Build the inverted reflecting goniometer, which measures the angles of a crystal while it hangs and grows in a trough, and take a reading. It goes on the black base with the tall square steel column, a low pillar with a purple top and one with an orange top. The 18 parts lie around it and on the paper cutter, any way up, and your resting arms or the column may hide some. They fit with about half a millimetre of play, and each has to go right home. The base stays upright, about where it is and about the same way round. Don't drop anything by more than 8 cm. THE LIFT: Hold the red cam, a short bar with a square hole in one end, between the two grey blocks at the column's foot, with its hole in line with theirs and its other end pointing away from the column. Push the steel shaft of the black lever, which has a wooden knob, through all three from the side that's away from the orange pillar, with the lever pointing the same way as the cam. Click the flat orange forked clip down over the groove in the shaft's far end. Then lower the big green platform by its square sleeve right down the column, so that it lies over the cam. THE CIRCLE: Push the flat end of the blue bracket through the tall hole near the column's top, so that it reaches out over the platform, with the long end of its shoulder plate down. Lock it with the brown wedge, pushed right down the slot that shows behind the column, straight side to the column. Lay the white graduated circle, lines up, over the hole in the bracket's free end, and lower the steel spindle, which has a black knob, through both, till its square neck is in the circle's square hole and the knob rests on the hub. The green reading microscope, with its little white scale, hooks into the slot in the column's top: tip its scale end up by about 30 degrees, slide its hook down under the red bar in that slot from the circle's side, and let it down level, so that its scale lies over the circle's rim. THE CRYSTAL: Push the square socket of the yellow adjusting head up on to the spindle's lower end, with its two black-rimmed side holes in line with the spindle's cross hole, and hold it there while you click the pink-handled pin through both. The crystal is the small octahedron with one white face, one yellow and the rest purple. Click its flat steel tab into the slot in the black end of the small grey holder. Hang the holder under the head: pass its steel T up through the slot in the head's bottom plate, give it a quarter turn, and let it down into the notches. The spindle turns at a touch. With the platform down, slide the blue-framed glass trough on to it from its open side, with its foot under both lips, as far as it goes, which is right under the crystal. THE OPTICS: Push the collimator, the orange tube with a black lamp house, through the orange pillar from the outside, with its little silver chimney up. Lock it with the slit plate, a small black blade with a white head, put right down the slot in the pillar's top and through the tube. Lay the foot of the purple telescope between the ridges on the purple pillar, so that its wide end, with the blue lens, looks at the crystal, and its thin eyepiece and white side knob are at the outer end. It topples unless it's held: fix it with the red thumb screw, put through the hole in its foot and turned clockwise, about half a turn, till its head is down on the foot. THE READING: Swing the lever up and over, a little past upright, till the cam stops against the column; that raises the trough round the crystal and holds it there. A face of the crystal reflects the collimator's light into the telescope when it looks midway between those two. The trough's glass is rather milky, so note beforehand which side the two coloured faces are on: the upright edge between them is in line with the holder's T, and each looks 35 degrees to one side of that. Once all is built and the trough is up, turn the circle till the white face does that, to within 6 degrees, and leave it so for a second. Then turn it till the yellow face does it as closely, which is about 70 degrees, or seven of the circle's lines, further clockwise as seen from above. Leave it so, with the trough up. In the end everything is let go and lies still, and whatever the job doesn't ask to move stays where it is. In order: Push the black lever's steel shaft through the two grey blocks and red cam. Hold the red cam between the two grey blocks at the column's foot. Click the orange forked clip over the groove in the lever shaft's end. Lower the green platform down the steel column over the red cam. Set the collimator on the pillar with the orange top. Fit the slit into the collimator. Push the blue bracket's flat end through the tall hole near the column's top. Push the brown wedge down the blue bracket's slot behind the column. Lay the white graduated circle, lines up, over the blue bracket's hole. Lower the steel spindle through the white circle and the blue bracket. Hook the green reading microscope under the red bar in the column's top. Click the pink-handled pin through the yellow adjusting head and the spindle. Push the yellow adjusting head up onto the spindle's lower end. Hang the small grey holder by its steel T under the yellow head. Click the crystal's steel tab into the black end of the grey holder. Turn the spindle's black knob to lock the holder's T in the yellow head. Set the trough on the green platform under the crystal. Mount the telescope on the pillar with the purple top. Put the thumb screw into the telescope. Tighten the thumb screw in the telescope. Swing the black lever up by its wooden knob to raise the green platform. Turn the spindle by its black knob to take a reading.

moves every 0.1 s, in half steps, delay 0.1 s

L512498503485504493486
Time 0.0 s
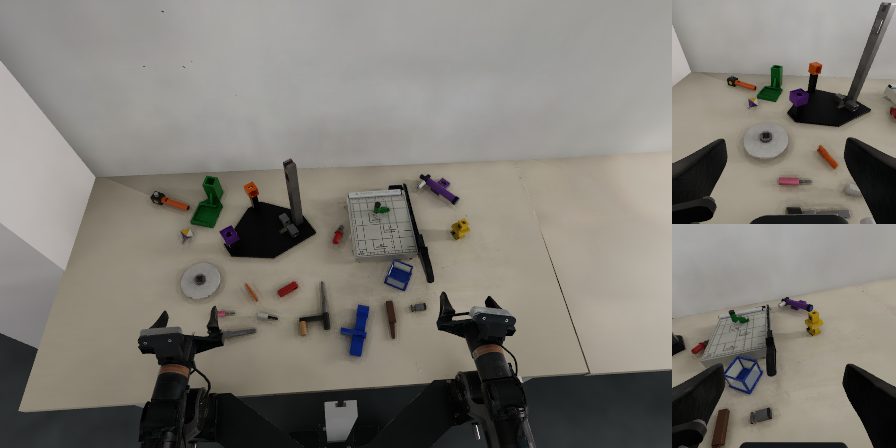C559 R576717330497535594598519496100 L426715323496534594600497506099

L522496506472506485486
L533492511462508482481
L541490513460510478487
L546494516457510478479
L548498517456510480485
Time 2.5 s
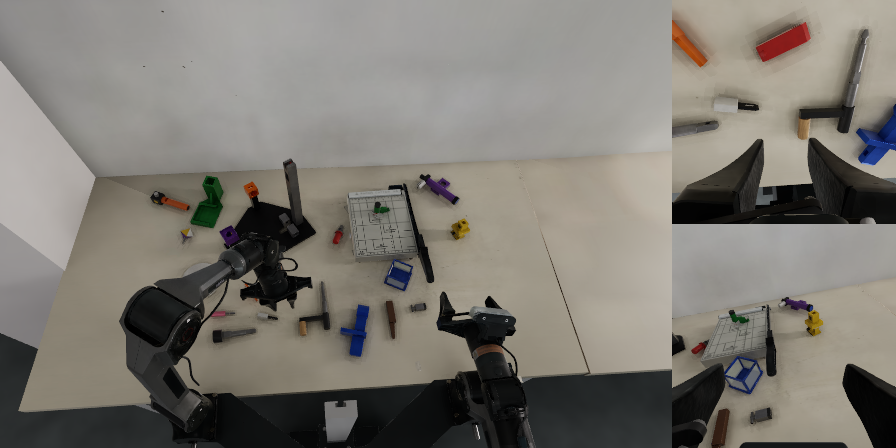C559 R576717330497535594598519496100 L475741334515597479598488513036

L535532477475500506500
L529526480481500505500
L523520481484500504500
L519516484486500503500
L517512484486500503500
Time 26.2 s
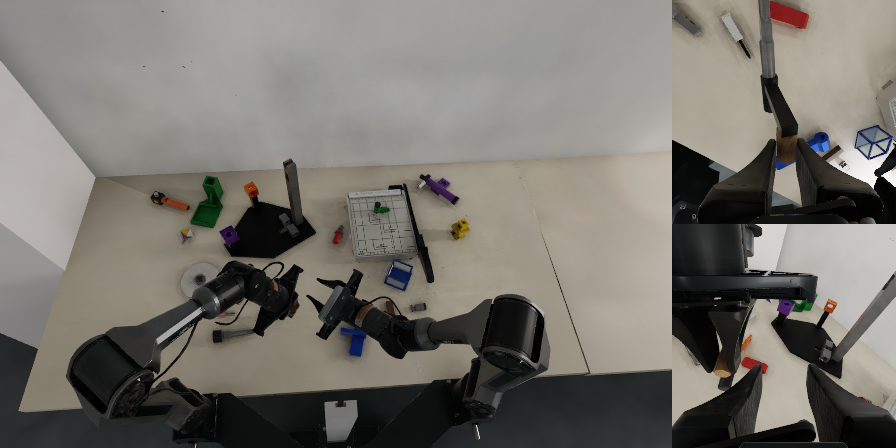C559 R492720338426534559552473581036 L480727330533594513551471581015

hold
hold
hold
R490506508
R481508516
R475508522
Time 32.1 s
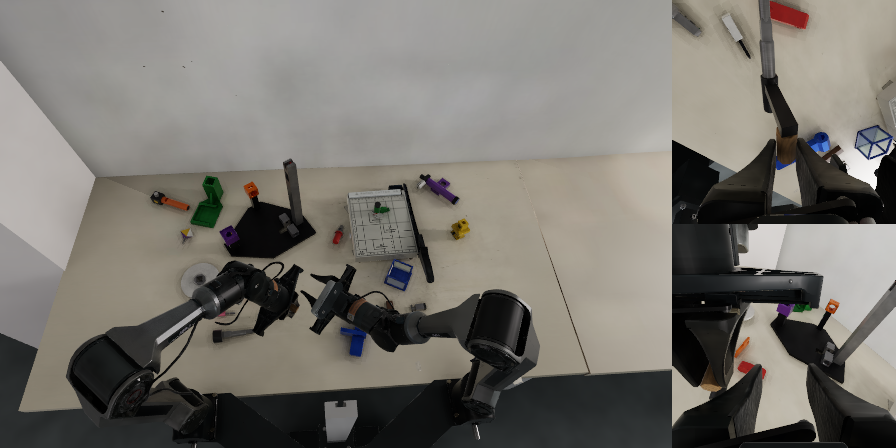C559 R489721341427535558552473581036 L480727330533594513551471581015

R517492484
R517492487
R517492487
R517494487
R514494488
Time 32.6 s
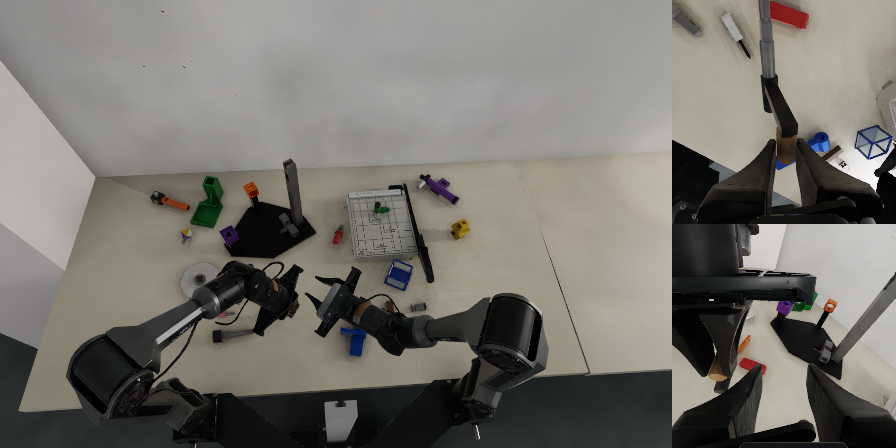C559 R492720339427535558552473581036 L480727330533594513551471581015

R508498491
R506498494
R503498495
R503498495
R505500496
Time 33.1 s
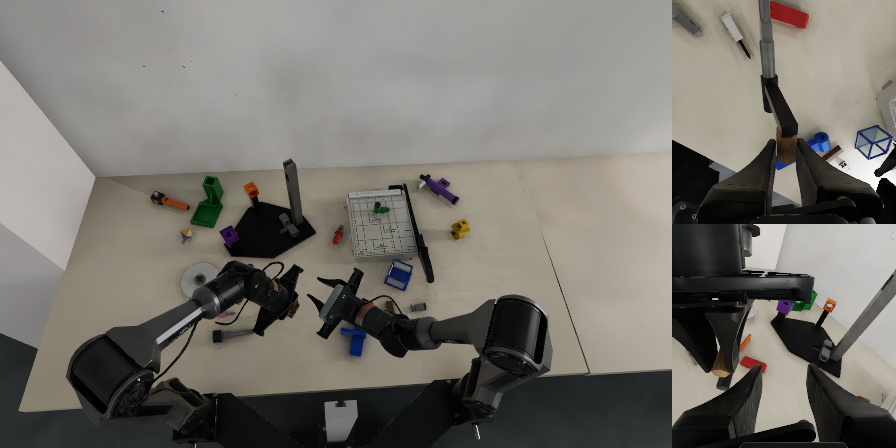C559 R493720338427535558552473581036 L480727330533594513551471581015

R505500496
R505498496
R504498498
R502498497
R502498497
R504498498
R502498497
R502498497
R504498498 L497478520506500490490
R502498497 L492456540512500479490
R502498497 L491444549517502475490
R504498498 L490436550520502475490
R502498497 L488434551523504477490
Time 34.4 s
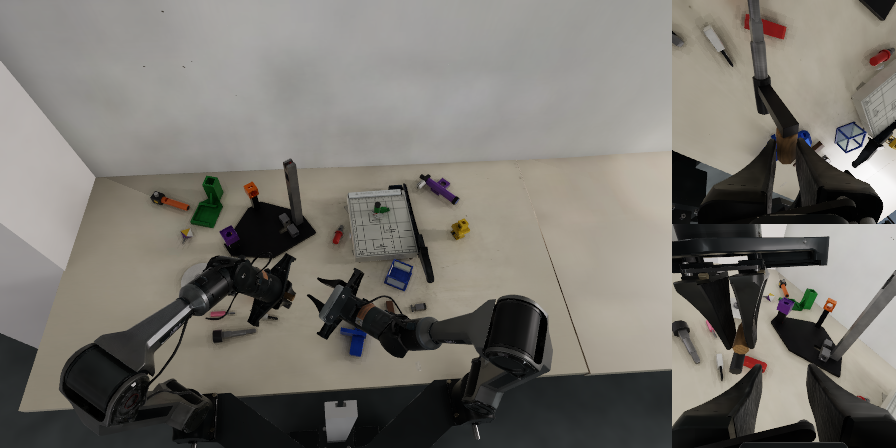C559 R493720338427535558552473581036 L478720337542588521547459578015

R502498497 L485436547522504479490
R504498498 L482434545526504481490
R502498497 L479432546528502482490
R502498497 L481436542528502484490
R504498498 L480432541530502485490
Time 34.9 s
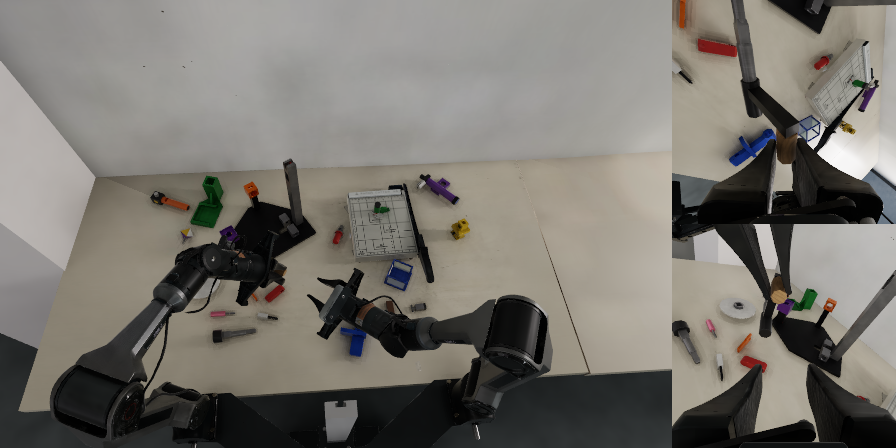C559 R493720338427535558552473581036 L473707347553577535541440569015

R502498497 L475428541533502487490
R502498497 L475434537531502488490
R504498498 L490440524531508484490
R502498497 L503446514530514478490
R502498497 L532474489517524475490
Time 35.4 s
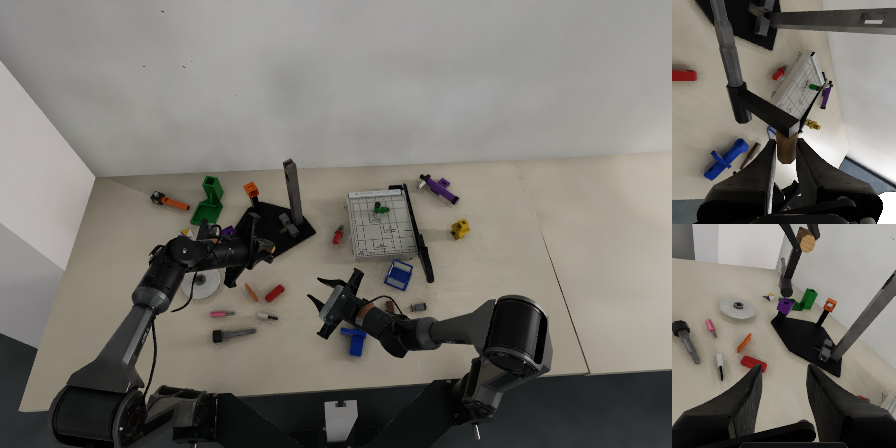C559 R493720338427535558552473581036 L469695354560564548536425556015

R504498498 L555504468504528474490
R502498497 L555518463496526479490
R502498497 L559526456489526479490
R504498498 L565532451486526477490
R502498497 L553526459488520481490
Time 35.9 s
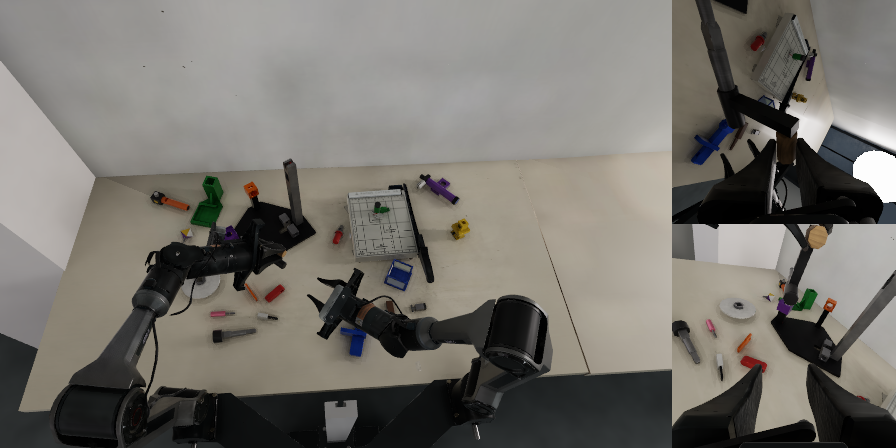C559 R493720338427535558552473581036 L476695349575553540532418548015

R504498498 L547522461488518481490
R504498498 L547518461490518482490
R504498498 L550520456487520478490
R502498497 L552520452488520477490
R504518498485504505500 L538512465493514481490
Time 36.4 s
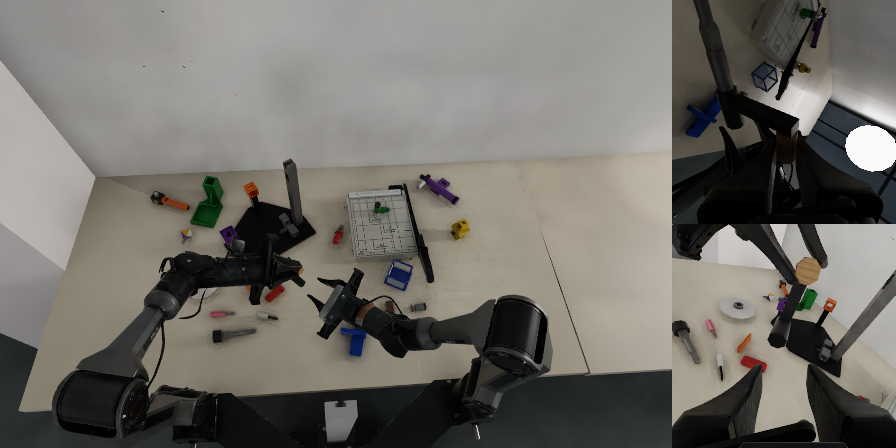C559 R493720338427535558552473581036 L486700340586545525528418551015

R502540497471506513500 L524506480496508488490
R502556497459510517500 L512502491497504493490
R502564497456508518500 L509502494496504495490
R505560496456510518500 L509504494495504497490
R509556494455510520500 L509504494496504495490
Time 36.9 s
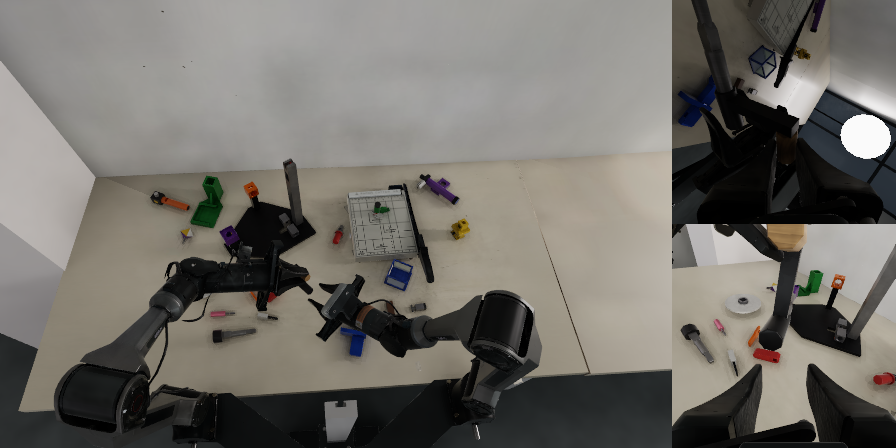C559 R493728337426540554558495582036 L488700338588542523526418550015

R516550493455510520500 L509502494496502495490
R523546493454510519500 L509502494
R529538492455510517500 L508502495
R534534490455510517500 L506502494
R539532486455510517500 L507504492
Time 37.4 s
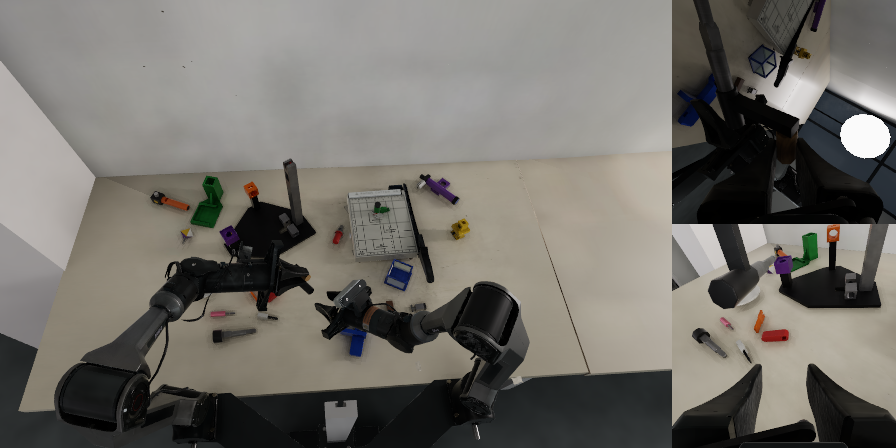C559 R498737336425547546563531571036 L488700338588542523526418551015

R541530483455510517500 L507502492
R539526479455510517500 L506502494
R536524475455510517500 L508502495
R529516475455512517500 L508502495
R522508479455512520500 L506502494
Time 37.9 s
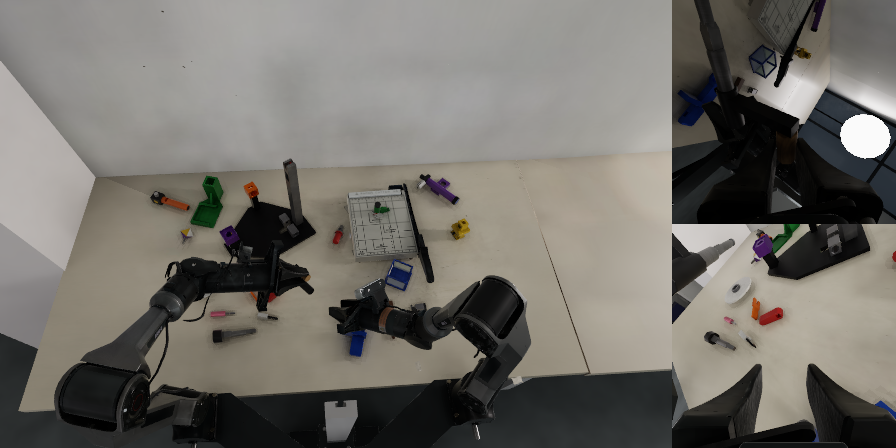C559 R506741332423551538564558551036 L488700338588542523526418551015

R511492486458512523500 L507502492
R502478489462512528500 L508502495
R490462497464512532500 L508502495
R483452501468514534500 L506502494
R480444506467512536500 L506502494
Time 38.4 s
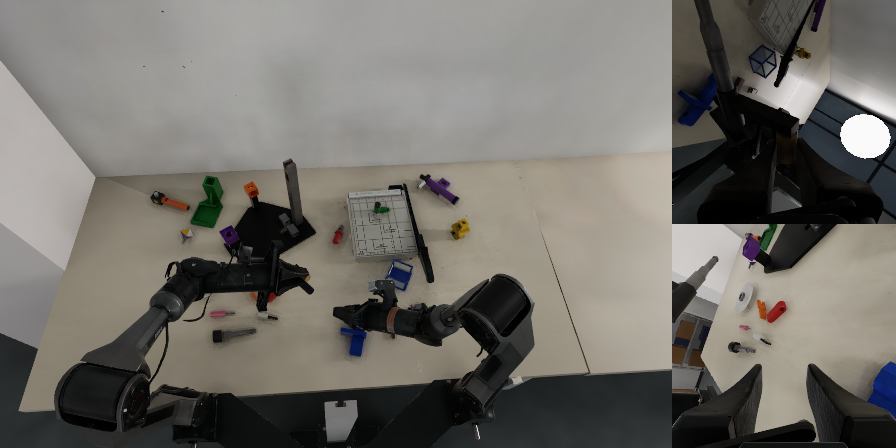C559 R506738330419548533557577528036 L488700338588542523526418551015

R477438512468512537500 L508502495
R474434512468510537500 L508502495
R475434510468508537500 L506502494
R483452508479504527500 L506502494
R485454505481502524500 L508502495
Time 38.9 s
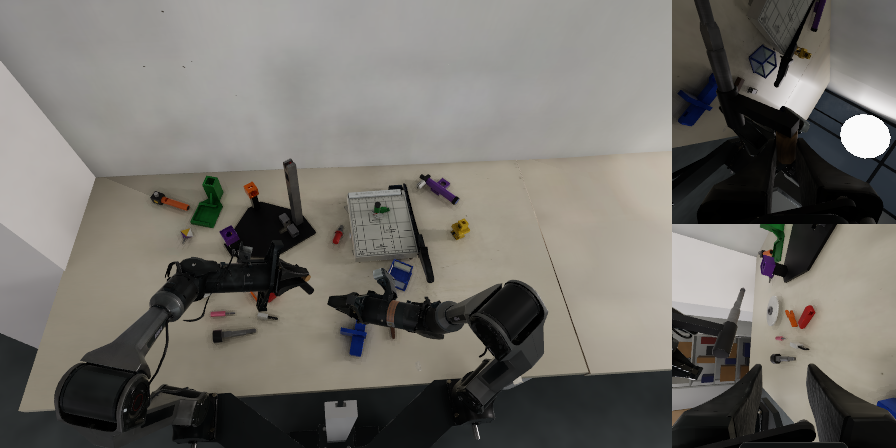C559 R502727331411535530537593501036 L488700338588542523526418551015

R487454506484502523500 L508502495
R487452506481502524500 L506502494
R490464505489502519500 L506502494
R491468504491500515500 L508502495
R491470504492500514500 L508502495
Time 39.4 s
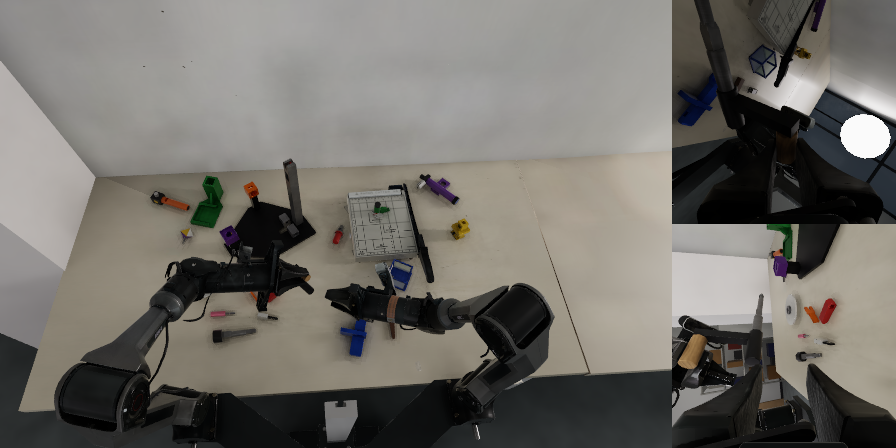C559 R500722332408528528526596489036 L488700338588542523526418551015

R491468504492500514500 L506502494
R492468505492500514500 L506502494
R492468505492500514500 L508502495
R493468503492500514500 L508502495
R493472503494498510500 L506502494
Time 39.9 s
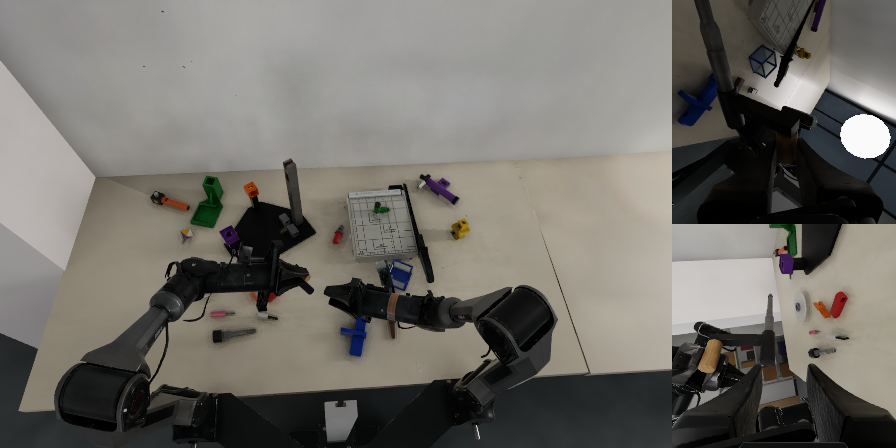C559 R499718332407525527520596481036 L488700338588542523526418551015

R495478504498498508500 L506502494
R496484502 L508502495
R496486502 L508502495
R496486502 L506502494
R496488502 L508502495
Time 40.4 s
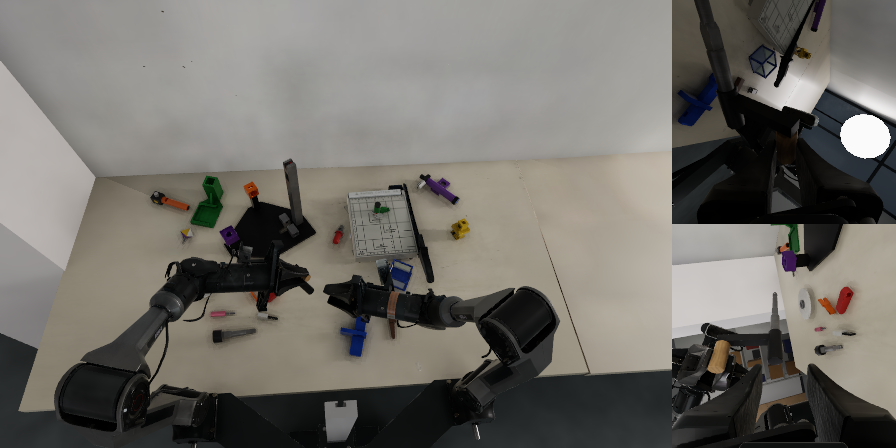C559 R499717332406523526517596479036 L488700338588542523526418551015

R496488502 L508502495
R496488502 L506502494
R496488502 L506502494
R496488502 L508502495
R498490503 L508502495
R499492502 L506502494
R500494500 L506502494
L508502495
L509502494
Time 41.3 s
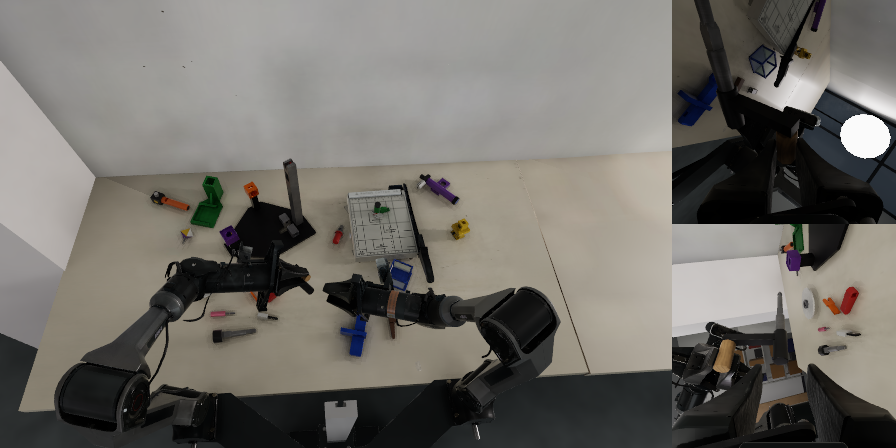C559 R498715332406521526516597480036 L488700338588542523526418551015

L506502494
L506502494
R486500503 L508502495
R471502508502500501500 L508502495
R463506510 L506502494
R464514513501500498500 L506502494
R475516510 L508502495
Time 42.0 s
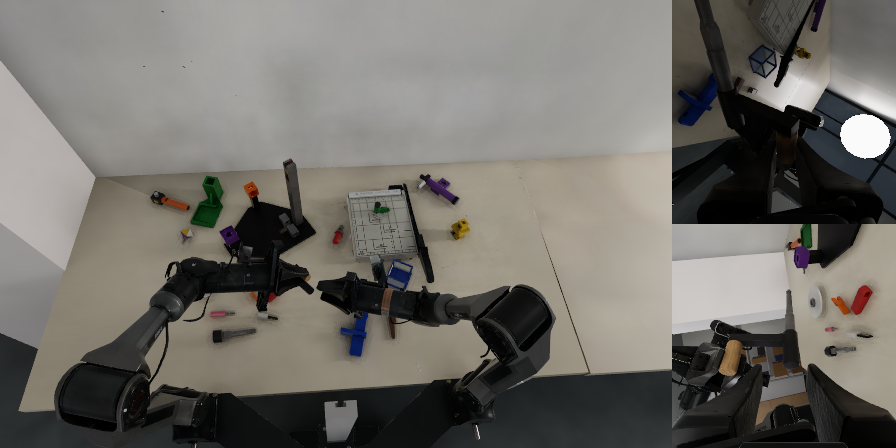C559 R494714333405518525514597482036 L488700338588542523526418551015

R479518508 L508502495
R481518507 L508502495
R480520509 L506502494
R483520508 L506502494
R483520508 L506502494
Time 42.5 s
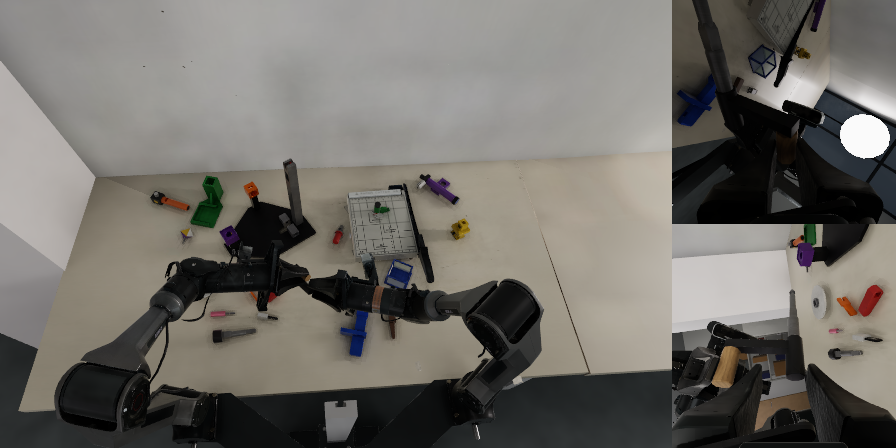C559 R489714334405518525514597482036 L488700338588541523526418551015

R483520508 L506502494
R487520506 L506504494
R492518505 L506502494
R495518504 L505502496
R498516503 L503502495
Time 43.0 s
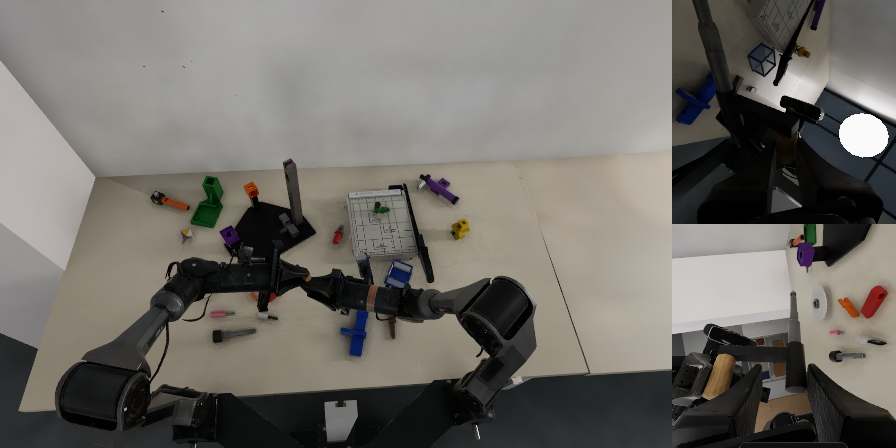C559 R487715335405518525514597482036 L489700338588541522525418551015

R498516503 L503502495
R498516503 L503502495
R499516502 L503502495
R499516502 L503502495
R499516502 L502502497
R500516504 L502502497
R500514504
R501512503
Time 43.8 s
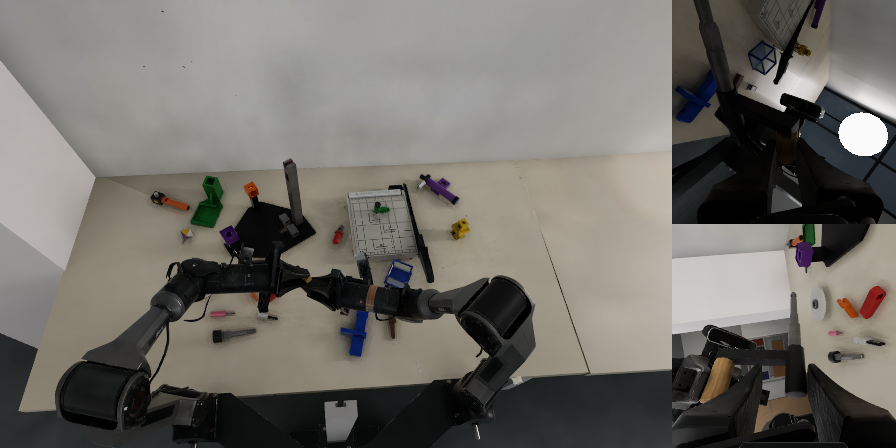C559 R487715335405519525514597482036 L489700337589541522525418552015

R499512502
R501512503
R499512502
R499510502
R499512502
R501512503
R501510503
R500510500
R499510502
R500510500
R499514502
R499516502
R501518503
R499516502
R499512502
R501508503
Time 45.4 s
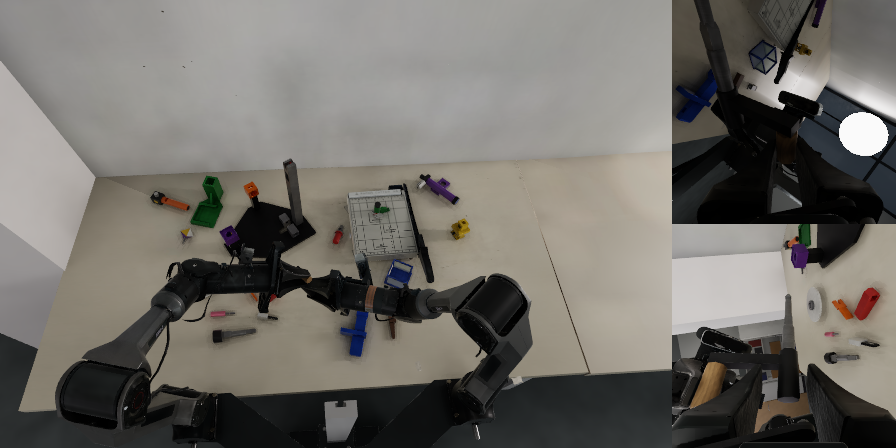C559 R487717336405520526516597482036 L489701337589541521525418552015

R500504500
R500500500
R500498500
R500496500
hold
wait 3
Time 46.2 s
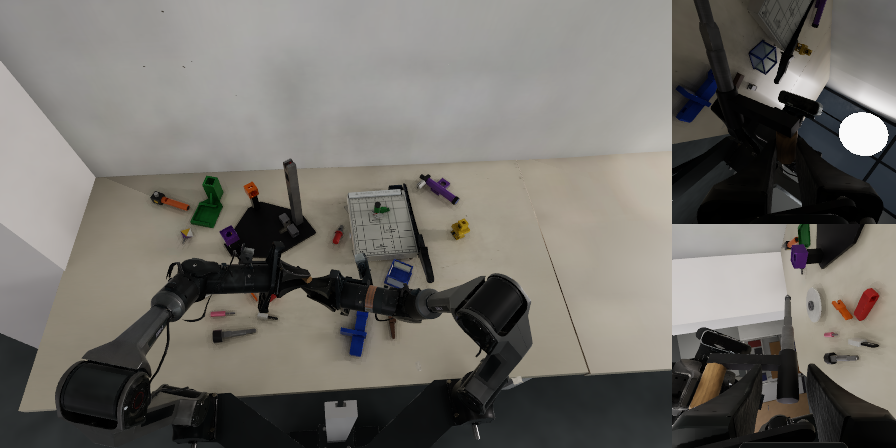C559 R487717336406520526516597482036 L489701337589541521525418552015

hold
R500500500499500502464
R500500500499500502464
R500500500500500500479
R500496500501500503485
